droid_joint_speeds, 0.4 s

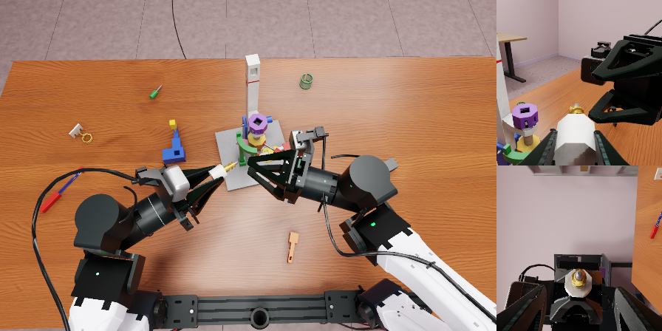R joints 29 65 35 29 -44 90, 249 16 312, 31 95 -1, -1 -1 -100, 43. L joints -8 41 27 11 49 0, 233 88 314, 54 -84 -3, -84 -54 4, 23. Camera 58 35 795, 37 -1 -93, -2 -100 1

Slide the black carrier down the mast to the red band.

[-0.19, 0.07, 0.16, -0.68, 0.86, -0.17, 0.53, 0.00, 0.00, 0.00, -0.01, 0.00, -0.01, 1.00]
